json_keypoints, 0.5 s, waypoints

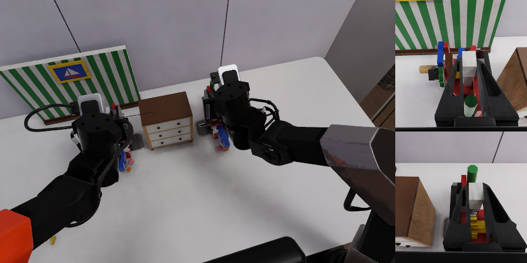R 456 -132 168, 93 -2 -36, -2 -100 1, 14. L 451 141 172, 93 -1 -36, -1 -100 -1, 14. Camera 58 25 663, 51 -13 -85, -26 -97 0
{"right": {"points": [344.3, -129.9, 211.5, 456.6, -115.3, 168.1, 456.0, -149.2, 168.6]}, "left": {"points": [338.4, 142.1, 214.5, 450.4, 124.2, 171.6, 450.8, 157.9, 172.0]}}

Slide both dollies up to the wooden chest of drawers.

{"right": {"points": [347.1, -99.1, 212.5, 459.2, -91.2, 169.2, 458.9, -111.2, 169.4]}, "left": {"points": [339.5, 113.9, 213.1, 451.3, 100.9, 170.3, 451.9, 120.9, 170.5]}}
